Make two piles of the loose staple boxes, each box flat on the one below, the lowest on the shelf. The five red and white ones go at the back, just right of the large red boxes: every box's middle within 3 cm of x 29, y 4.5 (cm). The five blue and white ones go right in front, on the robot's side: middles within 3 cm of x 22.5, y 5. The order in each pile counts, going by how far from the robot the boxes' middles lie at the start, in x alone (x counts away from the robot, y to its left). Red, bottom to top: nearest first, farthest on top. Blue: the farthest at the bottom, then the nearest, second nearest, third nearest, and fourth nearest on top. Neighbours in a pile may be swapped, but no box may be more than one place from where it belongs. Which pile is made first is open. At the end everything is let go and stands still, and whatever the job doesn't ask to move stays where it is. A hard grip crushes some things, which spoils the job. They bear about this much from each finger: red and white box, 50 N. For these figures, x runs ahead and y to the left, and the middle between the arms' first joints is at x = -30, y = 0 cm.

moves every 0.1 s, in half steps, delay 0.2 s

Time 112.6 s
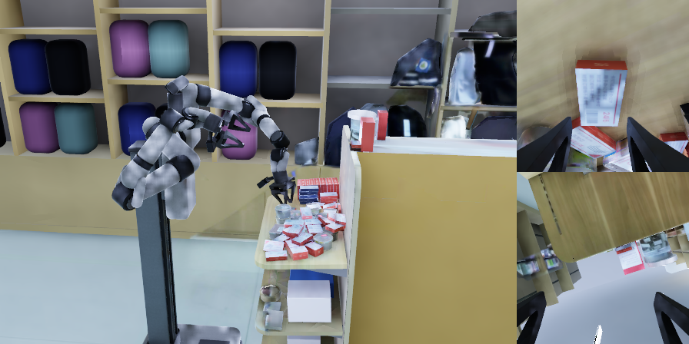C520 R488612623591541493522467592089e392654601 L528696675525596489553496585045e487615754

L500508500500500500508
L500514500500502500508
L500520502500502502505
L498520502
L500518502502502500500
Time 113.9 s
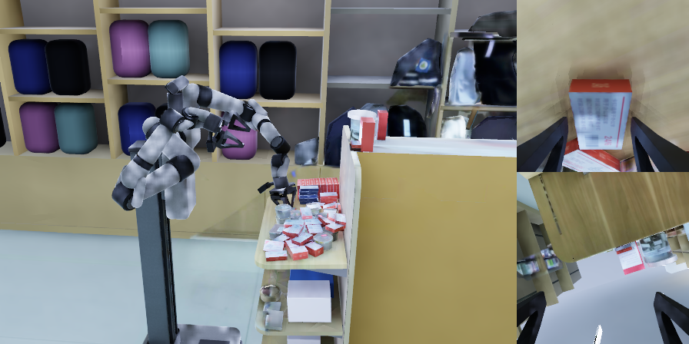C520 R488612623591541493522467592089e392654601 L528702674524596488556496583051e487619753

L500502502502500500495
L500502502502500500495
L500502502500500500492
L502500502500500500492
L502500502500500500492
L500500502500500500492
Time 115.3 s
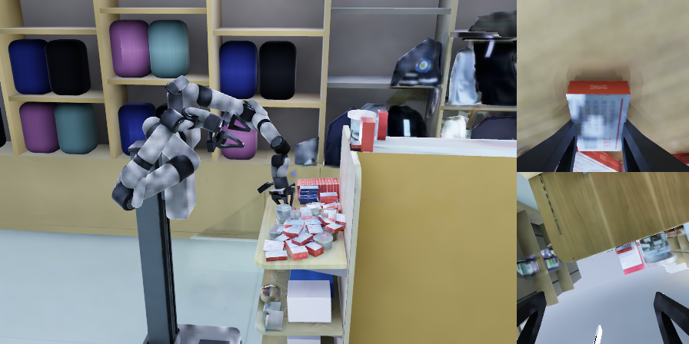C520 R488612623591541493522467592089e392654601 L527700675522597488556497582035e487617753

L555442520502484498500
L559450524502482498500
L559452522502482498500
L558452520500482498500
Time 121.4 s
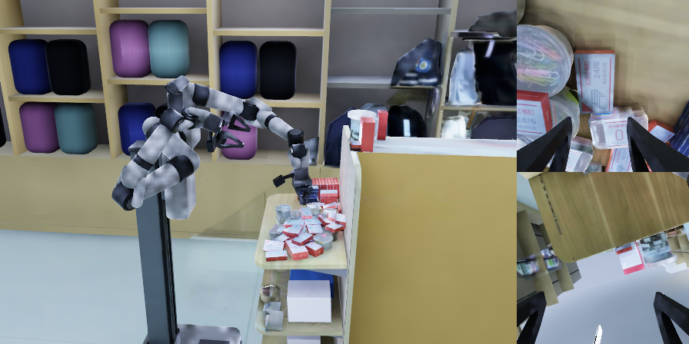C520 R488612623591541493522467592089e392654601 L542690664509600499491502600045e490614737

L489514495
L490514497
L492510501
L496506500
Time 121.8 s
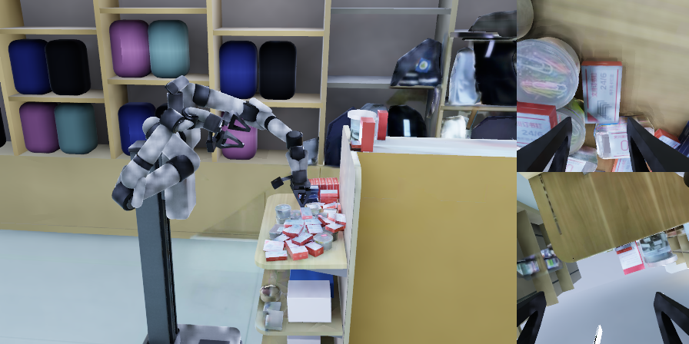C520 R488612623591541493522467592089e392654601 L540692663507600499491502600045e490615736

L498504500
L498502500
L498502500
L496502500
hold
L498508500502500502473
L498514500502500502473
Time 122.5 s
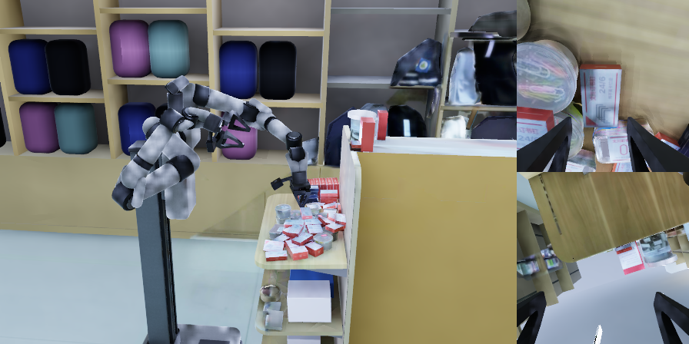C520 R488612623591541493522467592089e392654601 L540692663507600499491502600045e490616736

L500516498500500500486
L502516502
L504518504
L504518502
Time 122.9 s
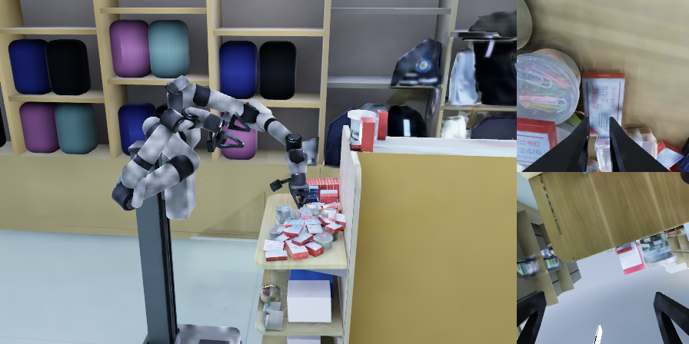C520 R488612623591541493522467592089e392654601 L538694662506600499491501600017e490617736

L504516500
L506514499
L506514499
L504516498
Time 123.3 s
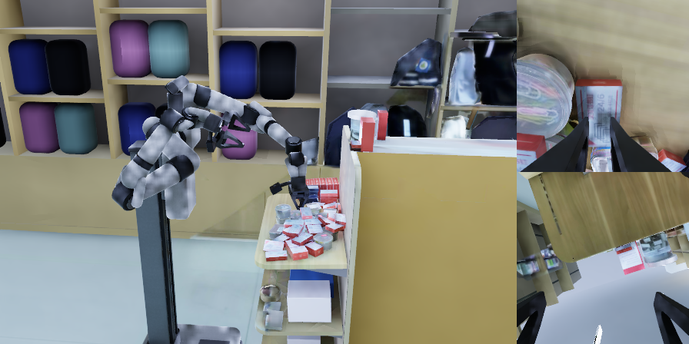C520 R488612623591541493522467592089e392654601 L538697663506600500491501600017e491619735

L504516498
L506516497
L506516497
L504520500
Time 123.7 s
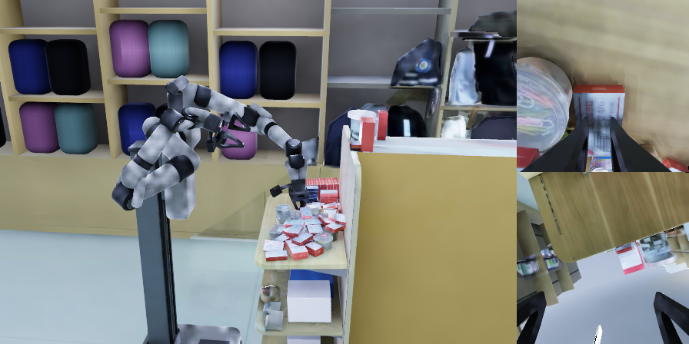C520 R488612623591541493522467592089e392654601 L539700663506600500491501600017e491620735

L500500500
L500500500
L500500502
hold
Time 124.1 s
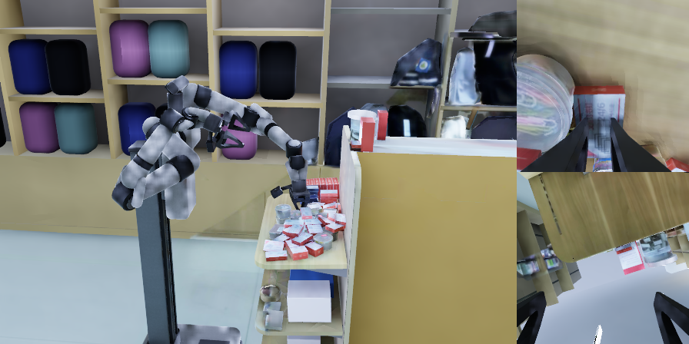C520 R488612623591541493522467592089e392654601 L539700662507600499491501600017e491620735

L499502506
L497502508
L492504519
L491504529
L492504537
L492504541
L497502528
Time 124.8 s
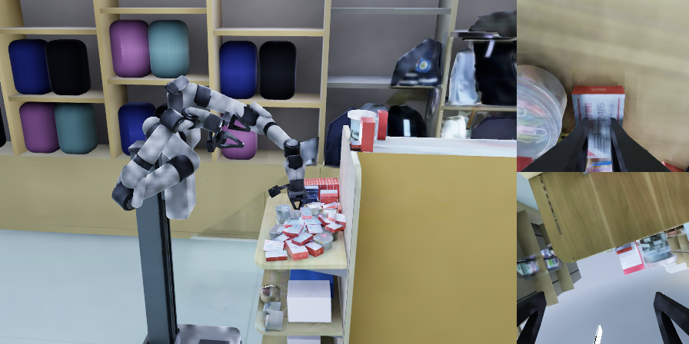C520 R488612623591541493522467592089e392654601 L537700665507600499492501600017e490619738

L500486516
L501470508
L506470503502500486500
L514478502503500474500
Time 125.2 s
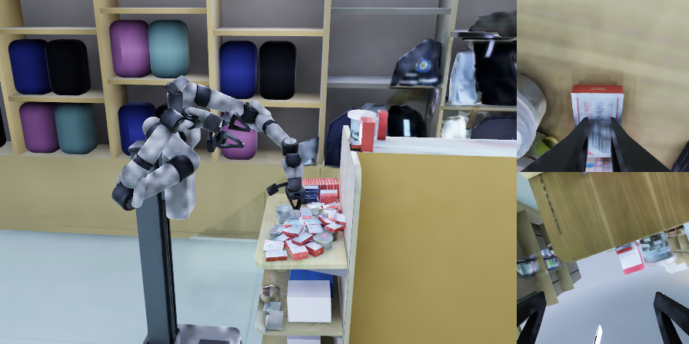C520 R488612623591541493522467592089e392654601 L535699668506600498491502600017e490617742

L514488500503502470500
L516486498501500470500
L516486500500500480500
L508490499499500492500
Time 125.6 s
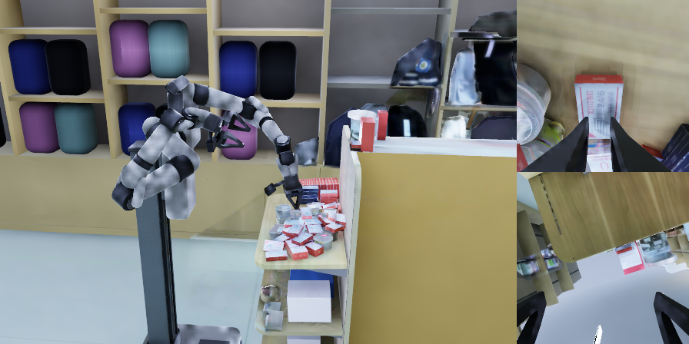C520 R488612623591541493522467592089e392654601 L537696668523597502490500600017e489613743

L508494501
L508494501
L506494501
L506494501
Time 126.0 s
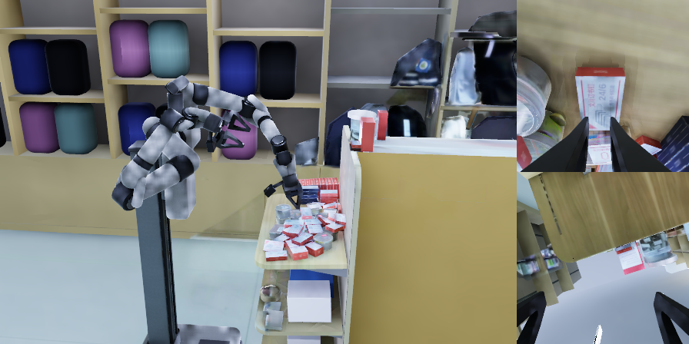C520 R488612623591541493522467592089e392654601 L537696668526597502491501600017e488612743

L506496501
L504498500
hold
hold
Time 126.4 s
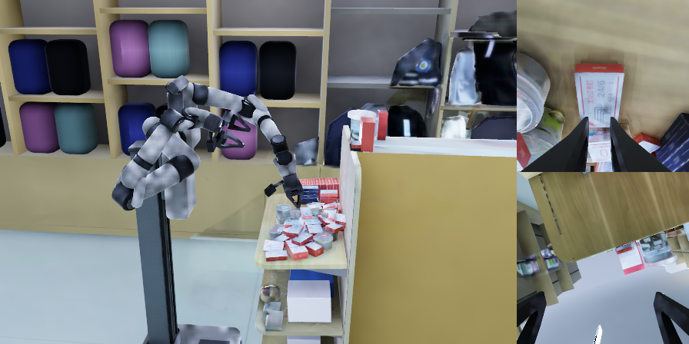C520 R488612623591541493522467592089e392654601 L537695668526596502491501600017e488612744

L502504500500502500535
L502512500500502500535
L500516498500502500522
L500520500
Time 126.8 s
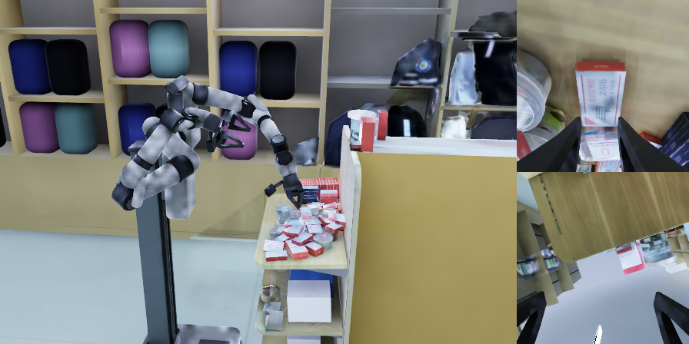C520 R488612623591541493522467592089e392654601 L538695668527596501491501600048e488612744

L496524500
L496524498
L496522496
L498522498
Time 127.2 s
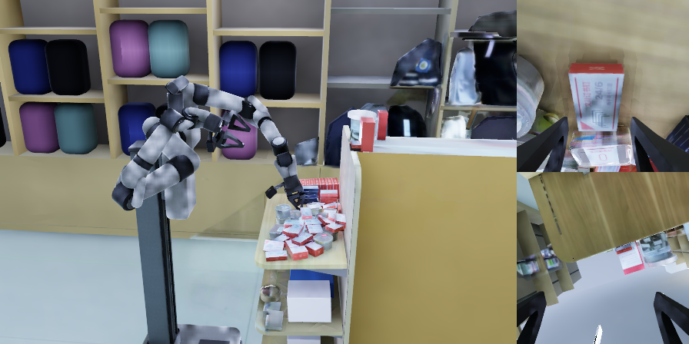C520 R488612623591541493522467592089e392654601 L539698668528596501491501600051e489613743

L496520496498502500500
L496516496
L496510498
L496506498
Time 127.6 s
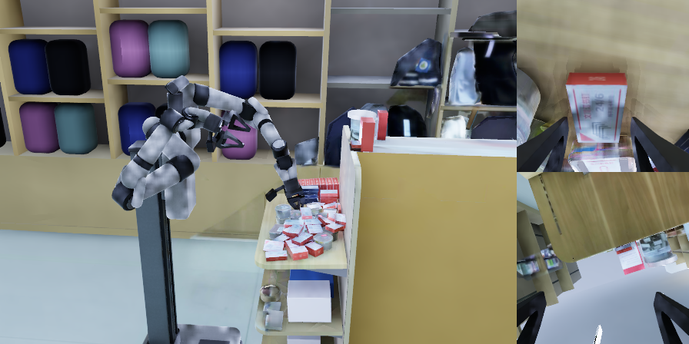C520 R488612623591541493522467592089e392654601 L539701668528596500492502600051e489615743

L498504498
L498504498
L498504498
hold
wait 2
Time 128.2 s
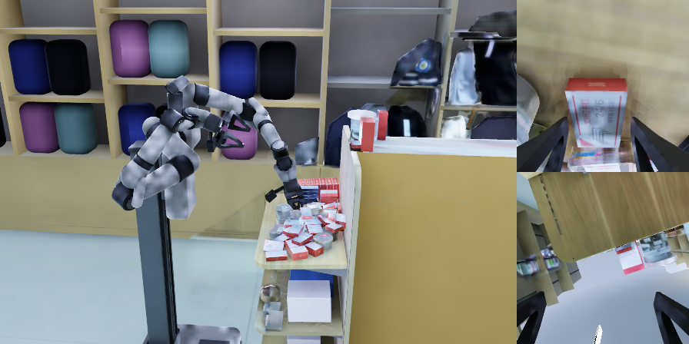C520 R488612623591541493522467592089e392654601 L539701668528596500492502600051e489615743

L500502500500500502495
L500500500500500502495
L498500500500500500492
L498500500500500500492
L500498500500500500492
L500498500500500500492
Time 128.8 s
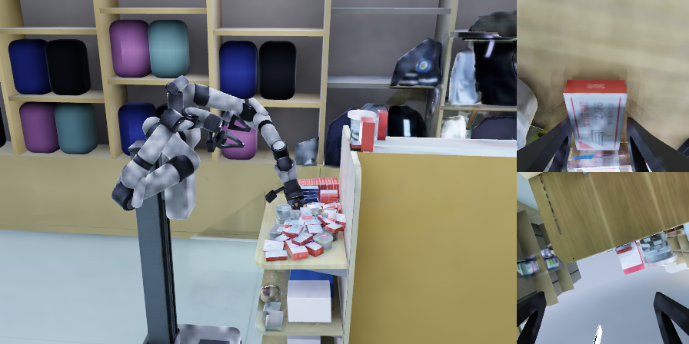C520 R488612623591541493522467592089e392654601 L539702668528596501492502600040e489616743

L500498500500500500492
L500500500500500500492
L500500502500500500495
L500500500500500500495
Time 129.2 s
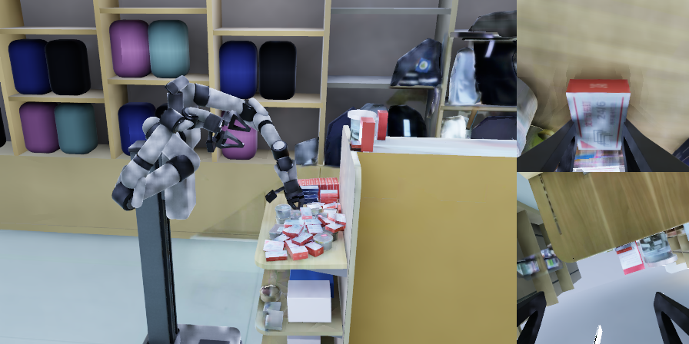C520 R488612623591541493522467592089e392654601 L539702668528596501492502600034e489616743

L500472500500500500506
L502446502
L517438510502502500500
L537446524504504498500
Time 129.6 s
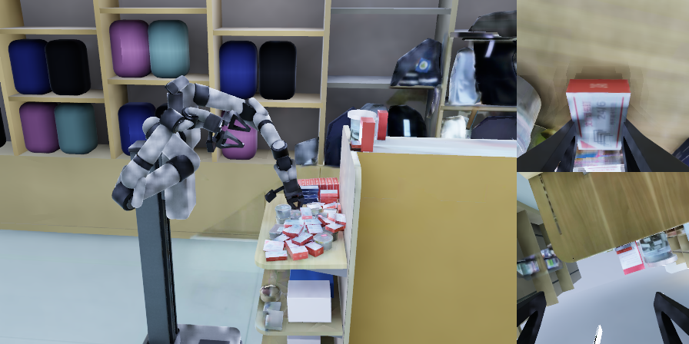C520 R488612623591541493522467592089e392654601 L537698667527596499493503600034e489614743

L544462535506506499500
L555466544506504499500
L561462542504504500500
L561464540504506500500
